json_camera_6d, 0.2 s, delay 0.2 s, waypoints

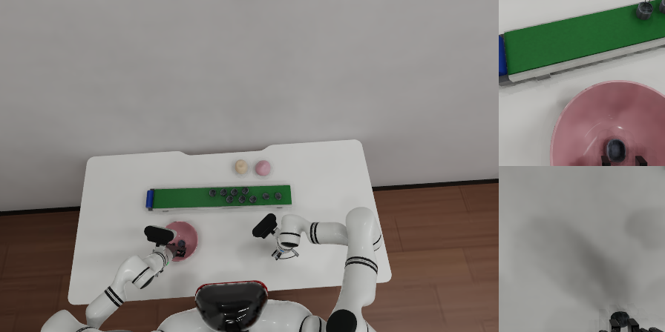R 119 320 1235, 0 40 92, 69 -66 29, 13. L -267 302 1226, 11 3 99, 97 22 -11, 32. Camera 1296, -1 -40 -92
{"right": {"position": [0.119, 0.320, 1.235], "rotation": [-0.723, -0.631, 0.280, 0.690, -0.664, 0.288], "gripper": 0.013}, "left": {"position": [-0.267, 0.302, 1.226], "rotation": [0.224, -0.975, 0.002, 0.969, 0.222, -0.111], "gripper": 0.032}}

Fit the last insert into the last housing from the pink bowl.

{"right": {"position": [0.119, 0.326, 1.250], "rotation": [-0.727, -0.626, 0.281, 0.686, -0.668, 0.286], "gripper": 0.015}, "left": {"position": [-0.262, 0.297, 1.251], "rotation": [0.242, -0.970, 0.021, 0.964, 0.239, -0.115], "gripper": 0.031}}
